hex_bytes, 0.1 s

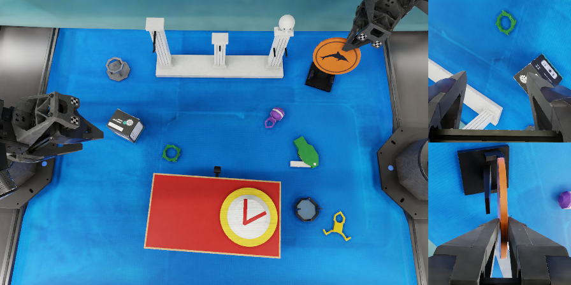R 283 552 381, -26 95 -20, -35 -28 -89, 5. L -217 480 145, 55 84 0, -82 53 -21, 51. Camera 687, -1 96 28, 100 1 0

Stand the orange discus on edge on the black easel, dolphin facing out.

8097D78397C48027F5FFF800800800800800800495
